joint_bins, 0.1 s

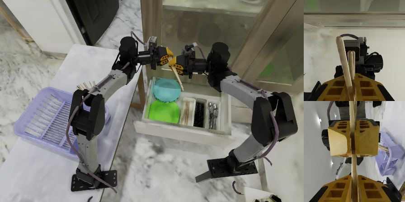R joints 12 97 63 31 -67 89, 381 -68 287, 17 98 -1, -3 0 -100, 6. L joints -27 122 96 26 62 -91, 434 -70 286, 3 -100 0, 2 0 100, 3. Camera -87 43 860, 47 -2 -88, -9 -100 -2

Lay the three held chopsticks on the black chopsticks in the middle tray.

128 128 128 128 128 128 0 128 128 128 128 128 128 89
